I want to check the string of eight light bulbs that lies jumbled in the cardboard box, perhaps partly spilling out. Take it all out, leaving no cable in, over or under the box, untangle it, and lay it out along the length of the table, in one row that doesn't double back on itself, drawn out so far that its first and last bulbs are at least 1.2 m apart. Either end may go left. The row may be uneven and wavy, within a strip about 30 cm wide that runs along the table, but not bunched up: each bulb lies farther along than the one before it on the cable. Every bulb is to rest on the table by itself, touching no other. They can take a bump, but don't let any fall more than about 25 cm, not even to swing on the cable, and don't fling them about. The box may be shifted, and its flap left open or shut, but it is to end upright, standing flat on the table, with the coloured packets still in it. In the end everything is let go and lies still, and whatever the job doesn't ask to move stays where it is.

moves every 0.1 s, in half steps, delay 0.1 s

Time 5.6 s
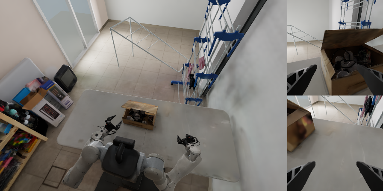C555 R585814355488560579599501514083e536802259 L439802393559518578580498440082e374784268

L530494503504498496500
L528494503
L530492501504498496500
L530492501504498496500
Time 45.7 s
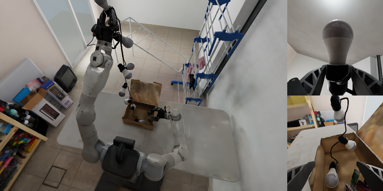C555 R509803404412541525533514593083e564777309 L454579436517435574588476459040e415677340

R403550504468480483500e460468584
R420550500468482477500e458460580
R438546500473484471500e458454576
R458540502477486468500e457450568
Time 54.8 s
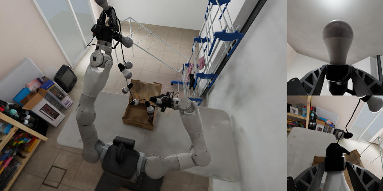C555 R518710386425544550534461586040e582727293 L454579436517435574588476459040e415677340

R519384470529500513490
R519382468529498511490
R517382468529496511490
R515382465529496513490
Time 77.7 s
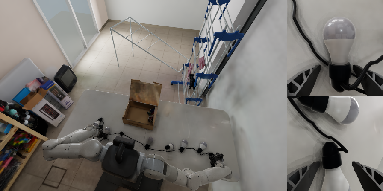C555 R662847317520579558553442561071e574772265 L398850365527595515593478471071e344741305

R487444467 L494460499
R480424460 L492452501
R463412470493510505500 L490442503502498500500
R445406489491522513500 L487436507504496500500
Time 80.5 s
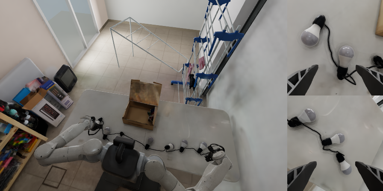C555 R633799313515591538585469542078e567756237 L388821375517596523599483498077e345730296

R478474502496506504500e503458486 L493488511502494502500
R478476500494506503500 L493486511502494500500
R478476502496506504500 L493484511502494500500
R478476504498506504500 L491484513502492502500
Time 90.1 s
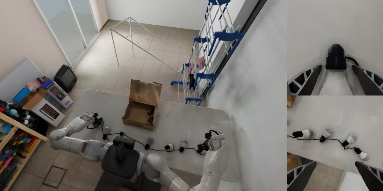C555 R608766316503598521599494514078e563708238 L376851407519592535589499454063e348744324

L501504506
L501506506
L501506506
L501506506
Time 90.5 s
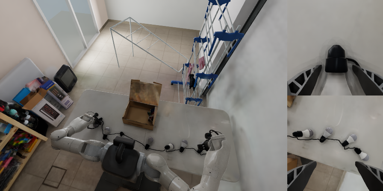C555 R608766316503598521599494514078e563708238 L376853407519591535589499454063e348746324

L501504506
L502502504502498500460
L502502504502498500460
L504502502500500500460
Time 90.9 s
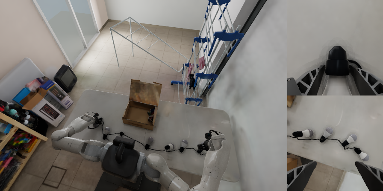C555 R608766316503598521599494514078e563708238 L376854408519591536589500455040e348747325

L504502500500500500460
L502502498500500500460
L502502498500500500460
hold
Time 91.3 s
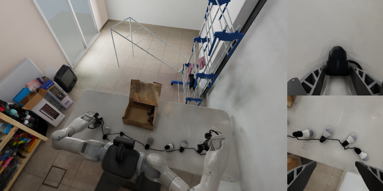C555 R608766316503598521599494514078e563708238 L376854409519591537589500454040e348747325

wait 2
L500486496
L501472494496500500490
L490450495
L488434499
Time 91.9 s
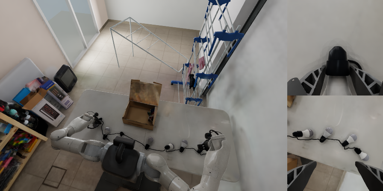C555 R608766316503598521599494514078e563708238 L376851407519592535589499455040e348744324

L486442501502502500490
L492458499
L496478500
L500490502
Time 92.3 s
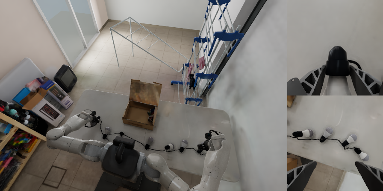C555 R608766316503598521599494514078e563708238 L373841407519592535589499454040e347735323

L502496500
L502496502
L500496502
L500496502
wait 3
L477508492498496500490e500494500
L419526468490488501490e502484500
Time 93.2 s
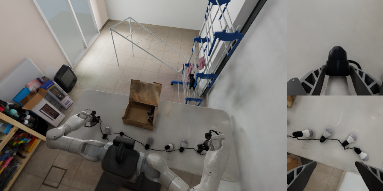C555 R608766316503598521599494514078e563708238 L373840406520592535589498454040e347733323

L345540440479476506490e504472502
L298530428479470510490e505466509
L292504431483474512490e509466511
L317484442486480515490e509470513
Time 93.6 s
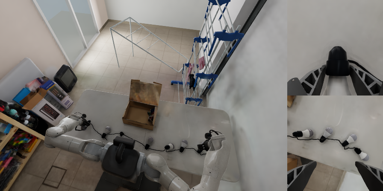C555 R608766316503598521599494514078e563708238 L338846393511596524596496471040e348728324

L381482464495488512490e507482511
L449492485497494506490e504492504
L489500493
hold
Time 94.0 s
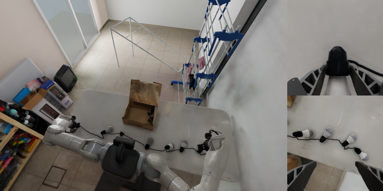C555 R608766316503598521599494514078e563708238 L324843388505597522597500476040e349725325

hold
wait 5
L494508501504500498490
L490514501506500499490
L488518497506500499490
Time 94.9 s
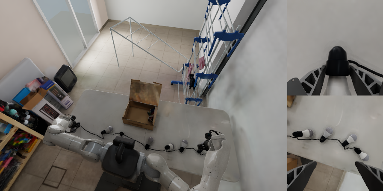C555 R608766316503598521599494514078e563708238 L323844389506597524597500476040e349726325

L492514499
L492514497504500498490
L492512499
L492512495504500498490
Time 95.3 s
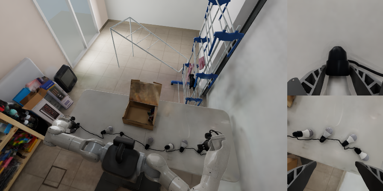C555 R608766316503598521599494514078e563708238 L321847389507596528597500476040e348728325

L492512497
L492512495502498500490
L494510499504500498490
L494510499
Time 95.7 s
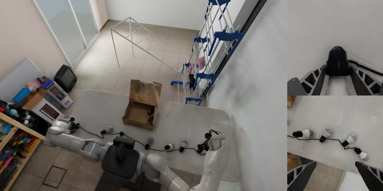C555 R608766316503598521599494514078e563708238 L320848389508595531597500476040e348730324

L494512497502500500490
L494510499
L494510497504500498490
L494510497
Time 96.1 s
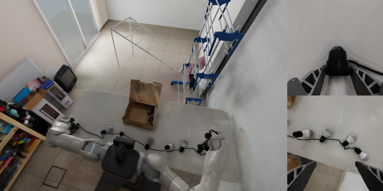C555 R608766316503598521599494514078e563708238 L320850390508594534597500476040e348732324

L492510495502498500490
L494510497502500498490
L496508498
L496504498
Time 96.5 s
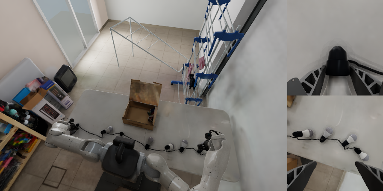C555 R608766316503598521599494514078e563708238 L319852389509593535597500476040e348734324

hold
hold
hold
hold
L502504500502500500539
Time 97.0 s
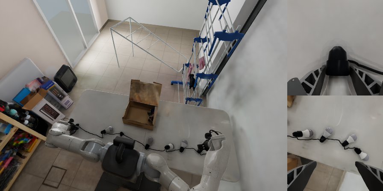C555 R608766316503598521599494514078e563708238 L318852389509593535597500476040e347734324

L504504500502498500539
L503488490500498500532
L499468486500500500512
L498440480
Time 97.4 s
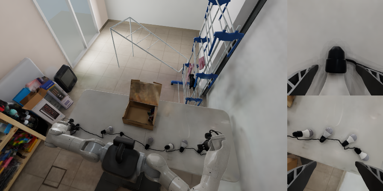C555 R608766316503598521599494514078e563708238 L318850389508593536597500477077e348730324

L505422468
L525412468493500493500
L549410469489498487500
L561408474490498483500
